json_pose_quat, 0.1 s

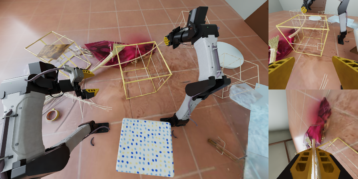R 546 -248 309, 69 36 -63, -50 -40 -77, 5. L 245 214 304, 32 -85 -41, -93 -36 2, 94. Camera 47 24 675, 36 -5 -93, -7 -100 3
{"right": {"position": [0.546, -0.248, 0.309], "rotation": [0.351, -0.800, 0.419, -0.247], "gripper": 0.005}, "left": {"position": [0.245, 0.214, 0.304], "rotation": [0.312, 0.697, -0.470, 0.443], "gripper": 0.094}}

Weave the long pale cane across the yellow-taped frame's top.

{"right": {"position": [0.536, -0.283, 0.370], "rotation": [0.415, -0.754, 0.411, -0.303], "gripper": 0.000}, "left": {"rotation": [0.311, 0.698, -0.470, 0.442]}}
